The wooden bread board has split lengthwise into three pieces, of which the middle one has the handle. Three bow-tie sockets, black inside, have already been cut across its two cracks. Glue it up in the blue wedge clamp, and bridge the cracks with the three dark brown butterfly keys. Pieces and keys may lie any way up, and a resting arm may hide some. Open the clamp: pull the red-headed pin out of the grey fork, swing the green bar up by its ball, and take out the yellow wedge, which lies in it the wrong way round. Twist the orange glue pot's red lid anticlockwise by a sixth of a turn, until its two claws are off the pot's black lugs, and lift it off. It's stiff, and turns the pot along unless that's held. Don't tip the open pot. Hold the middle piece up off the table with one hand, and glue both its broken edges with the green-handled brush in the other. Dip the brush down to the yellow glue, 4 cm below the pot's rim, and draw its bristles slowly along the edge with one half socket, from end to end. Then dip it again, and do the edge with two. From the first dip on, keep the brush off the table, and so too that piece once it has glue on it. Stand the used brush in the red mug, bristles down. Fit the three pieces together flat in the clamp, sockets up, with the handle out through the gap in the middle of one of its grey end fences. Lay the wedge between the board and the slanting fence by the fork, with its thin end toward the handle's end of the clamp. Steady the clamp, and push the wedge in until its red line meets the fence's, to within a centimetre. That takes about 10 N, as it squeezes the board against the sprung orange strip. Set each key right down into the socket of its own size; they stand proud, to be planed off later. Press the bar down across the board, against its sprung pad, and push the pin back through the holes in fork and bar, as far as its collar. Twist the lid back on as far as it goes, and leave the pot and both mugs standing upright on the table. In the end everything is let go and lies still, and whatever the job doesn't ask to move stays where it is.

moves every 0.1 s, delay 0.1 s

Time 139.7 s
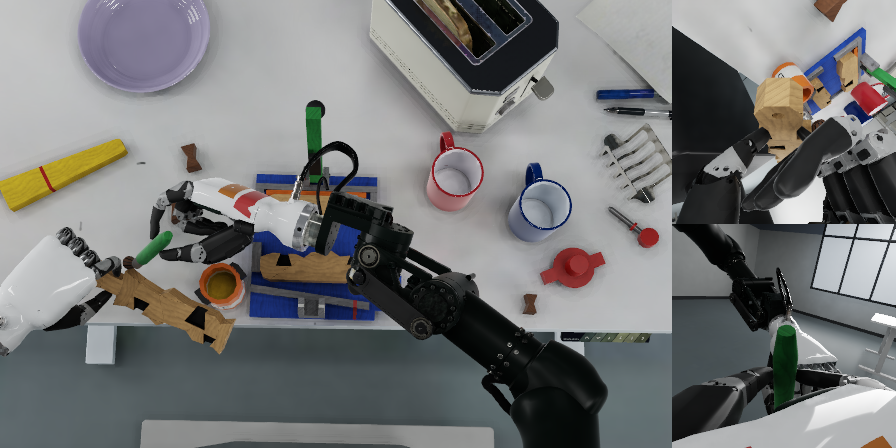C577 R450746303412498452453481586015e558732261 L430776297568573503546455577021e374724211

R507501494
R508502494e512496500
R509503494e512495501
R509502494
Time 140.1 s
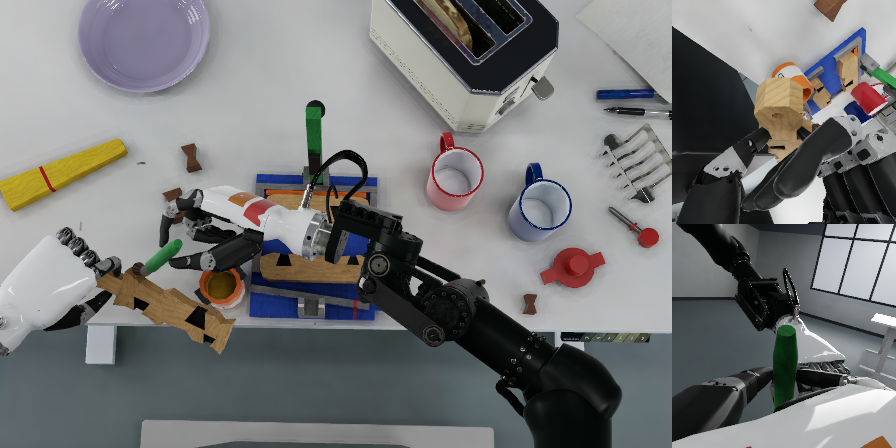C577 R453747301412498452453481586015e562732260 L430776297568573503546455577021e374724211

R509501494
R509501494
R509500495
R509500496
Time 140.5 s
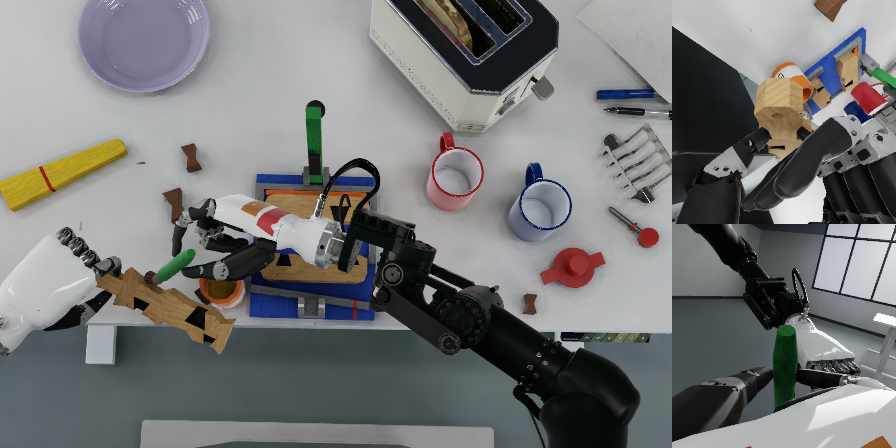C577 R457748298412498452453480586015e567732259 L430776297568573503546455577021e374724211

R510500497
R510500499
R510499499
R510497499
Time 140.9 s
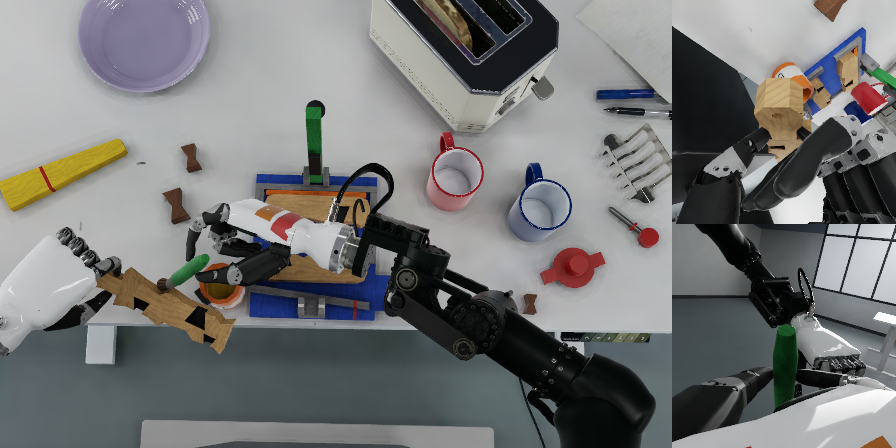C577 R461748297412499452453481586015e570732258 L430776297568573503546455577021e374724211

R510498497
R510499496
R509500495
R509500495
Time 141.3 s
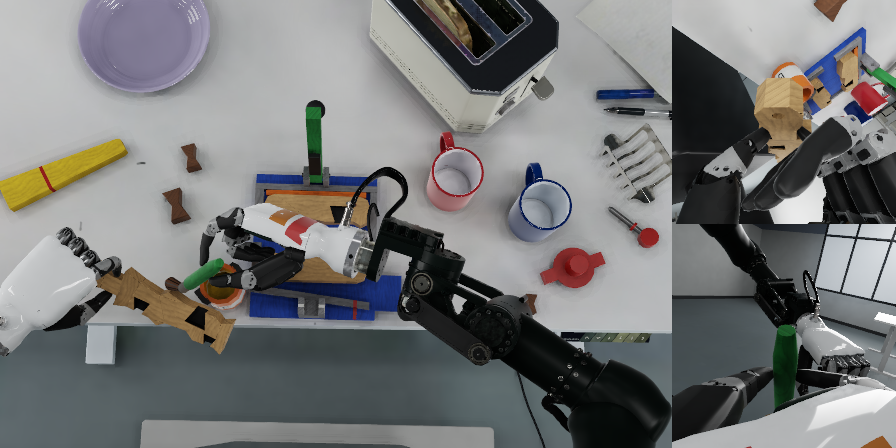C577 R465748295412498452453481586015e574731256 L430776297568573503546455577021e374724211

R509500495
R510501495
R510500495
R510500495
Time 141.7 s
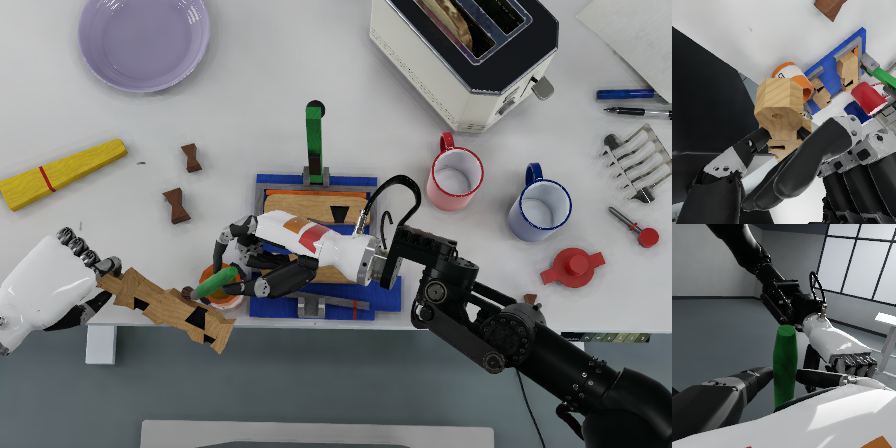C577 R468748293412498452453481586015e578731254 L430776297568573503546455577021e374724211

R510500496
R510500497
R510499496
R510499496
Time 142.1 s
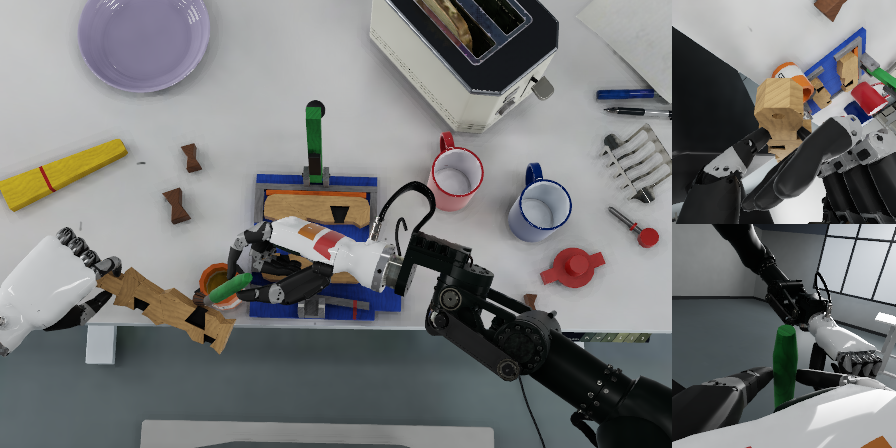C577 R473748291412498452453481586015e581731252 L430776297568573503546455577021e374724211

R510499496
R510500495
R509500495
R509501495
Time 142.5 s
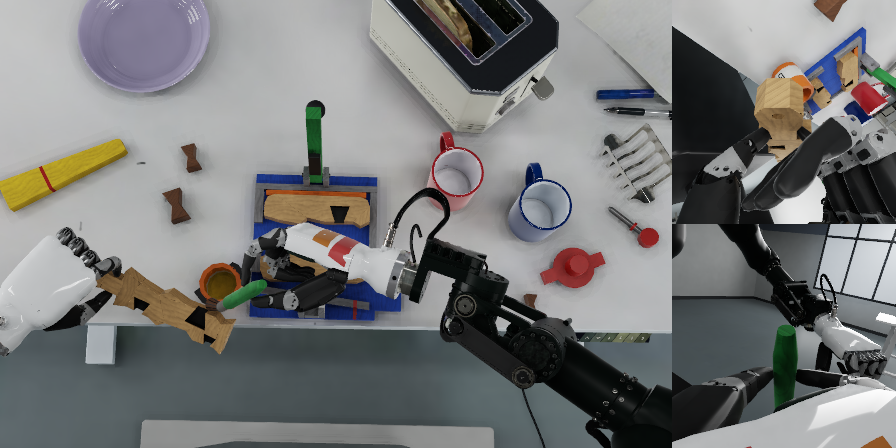C577 R476749290412498452453481586015e585730249 L430776297568573503546455577021e374724211

R508500495
R507500496
R506500497
R506500498
